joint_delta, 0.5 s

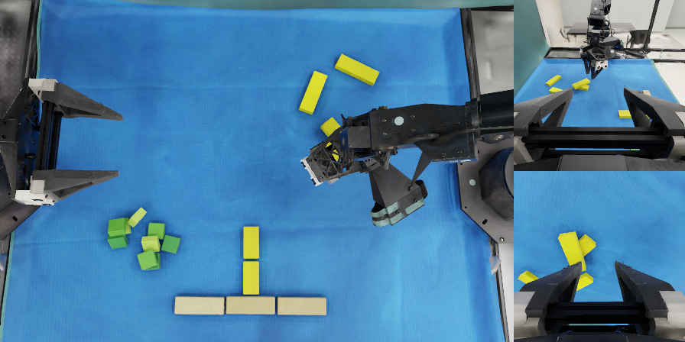R joints -2 0 33 -8 52 -119, 42 -140 92, 12 8 -99, -52 85 1, 42. L joints 0 -54 70 -1 -11 0, 0 181 278, 0 -99 -10, -100 -1 1, 68. Camera -158 8 801, 23 -2 -97, 0 -100 2

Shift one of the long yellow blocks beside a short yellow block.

R455459575448451424499 L500500500500500500501
